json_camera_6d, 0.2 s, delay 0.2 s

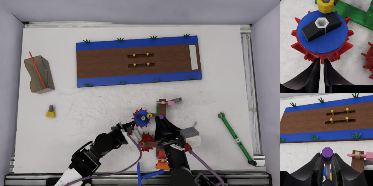R 70 86 575, -22 -93 30, 95 -14 28, 12. L -29 128 726, 74 -43 52, 49 87 2, 3. Camera 841, 1 -13 -99
{"right": {"position": [0.070, 0.086, 0.575], "rotation": [0.217, -0.348, -0.912, 0.950, -0.138, 0.279], "gripper": 0.012}, "left": {"position": [-0.029, 0.128, 0.726], "rotation": [0.462, -0.238, -0.854, 0.491, 0.871, 0.023], "gripper": 0.003}}

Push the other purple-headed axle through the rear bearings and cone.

{"right": {"position": [0.075, 0.083, 0.574], "rotation": [0.226, -0.332, -0.916, 0.950, -0.133, 0.283], "gripper": 0.000}, "left": {"position": [-0.028, 0.129, 0.730], "rotation": [0.459, -0.237, -0.856, 0.492, 0.870, 0.023], "gripper": 0.000}}
